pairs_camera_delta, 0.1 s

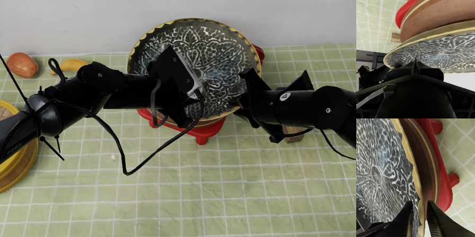R 117 -26 633, -46 -6 89, 47 83 30, 15. L 36 -47 623, 75 -1 66, -43 -77 47, 5. Camera 709, -1 -52 -86

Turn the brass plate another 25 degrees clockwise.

R: position x=+10 y=+3 z=-10 rotation rx=+0.5 ry=+1.1 rz=+0.0 grip=+25 | L: position x=+0 y=+0 z=+0 rotation rx=+0.1 ry=-0.1 rz=-0.1 grip=-5
